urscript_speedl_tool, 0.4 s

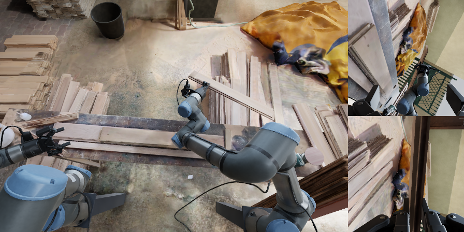R 214 903 586, 52 40 75, 15 -91 38, 16. L -526 799 227, 78 36 51, 3 -84 54, 87. Camera 1013, 0 92 38, 100 0 0

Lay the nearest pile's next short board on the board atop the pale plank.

speedl(in_tool([0.228, -0.111, -0.271, -0.09, 0.20, -0.12]), a=5) # right
rq_move(255) # right
speedl(in_tool([0.000, 0.000, 0.000, 0.00, 0.00, 0.00]), a=5) # left
rq_move(0) # left
